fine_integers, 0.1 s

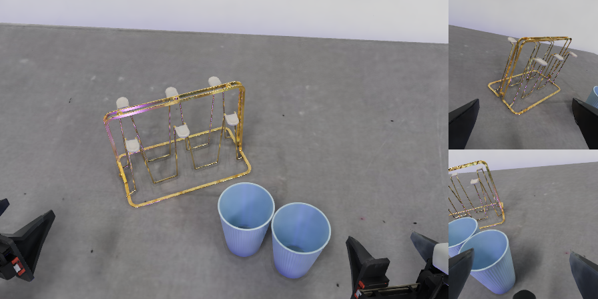R 227 -215 162, 86 37 -35, 30 -92 -24, 88. L 216 233 168, 90 -37 -21, -29 -90 32, 88. Camera -39 -49 622, 65 7 -76, 11 -99 0
22676,-21457,16159,-23132,-1762,-15148,8780,21636,23262,16783,21516,-596,16235,8780

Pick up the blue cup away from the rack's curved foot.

22069,-19609,14630,-23993,-3836,-14284,8780,21637,23262,16778,21517,-595,16232,8780
